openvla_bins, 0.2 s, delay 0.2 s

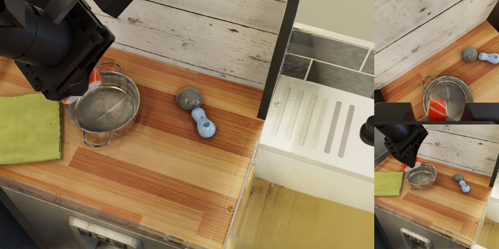R -140 -51 640, 39 8 92, 61 73 -32, 19. Camera 596, 0 -50 -86

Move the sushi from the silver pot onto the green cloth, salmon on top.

111 132 127 123 122 115 43
